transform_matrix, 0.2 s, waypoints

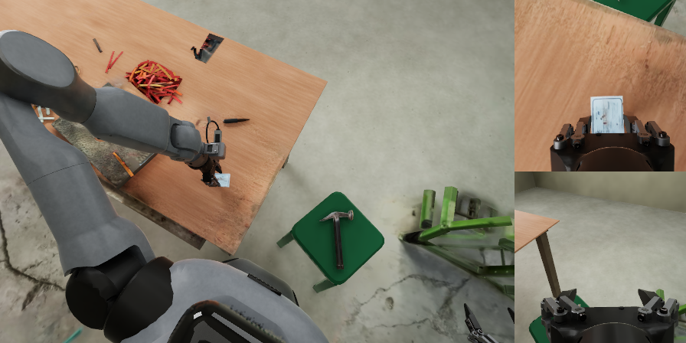R 302 -444 1008, 77 32 -56, 40 -92 2, 90. L 341 286 747, 10 -18 -98, -90 -44 -1, 48. Camera 103 7 1697, 32 18 -93, 48 -88 0
right matrix: 0.506 0.397 0.766 0.302 0.233 -0.918 0.321 -0.444 0.831 0.016 -0.556 1.008; gripper: 0.090
left matrix: 0.433 -0.896 0.099 0.341 -0.877 -0.444 -0.183 0.286 0.208 -0.008 -0.978 0.747; gripper: 0.048

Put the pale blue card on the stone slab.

left matrix: 0.440 -0.893 0.099 0.341 -0.874 -0.451 -0.181 0.287 0.206 -0.007 -0.978 0.759; gripper: 0.042
